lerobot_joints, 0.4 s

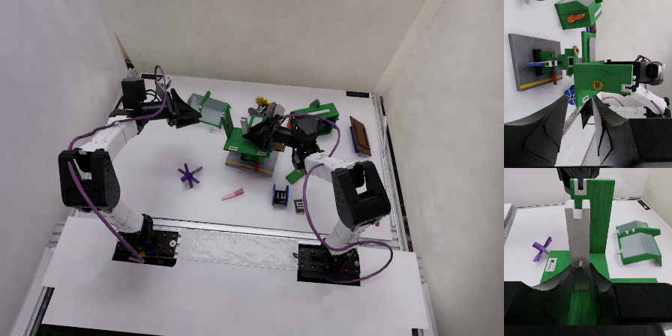R joints 24 98 51 52 -55 3, 341 4 212, 18 98 3, 98 -18 0, 18. L joints 4 91 64 -8 61 -44, 378 177 228, 47 -83 -28, -8 -36 93, 33. Camera -161 -50 922, 47 3 -88, 10 -99 2
{"right_j1.pos": 23.7, "right_j2.pos": 98.5, "right_j3.pos": 50.6, "right_j4.pos": 51.5, "right_j5.pos": -55.2, "right_j6.pos": 2.7, "right_grip.pos": 21, "left_j1.pos": 4.0, "left_j2.pos": 91.0, "left_j3.pos": 64.0, "left_j4.pos": -8.2, "left_j5.pos": 60.8, "left_j6.pos": -44.3, "left_grip.pos": 38}

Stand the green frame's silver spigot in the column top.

{"right_j1.pos": 24.0, "right_j2.pos": 102.4, "right_j3.pos": 47.3, "right_j4.pos": 63.8, "right_j5.pos": -54.4, "right_j6.pos": 6.5, "right_grip.pos": 0, "left_j1.pos": 4.0, "left_j2.pos": 91.0, "left_j3.pos": 64.0, "left_j4.pos": -8.2, "left_j5.pos": 60.8, "left_j6.pos": -44.3, "left_grip.pos": 39}
